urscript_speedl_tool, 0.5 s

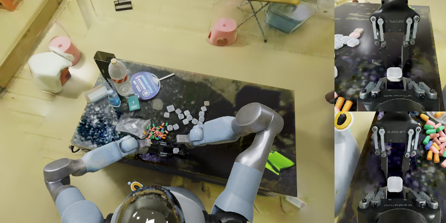R 54 1229 294, -31 95 -1, -4 0 100, 34. L 25 1241 293, 82 57 2, 3 0 -100, 35. Camera 1253, -1 91 41, 100 1 0

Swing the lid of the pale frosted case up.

speedl(in_tool([-0.011, 0.001, -0.007, 0.00, 0.70, 0.00]), a=5) # right
rq_move(200) # right
speedl(in_tool([0.000, -0.001, 0.000, 0.00, 0.00, 0.00]), a=5) # left
rq_move(174) # left
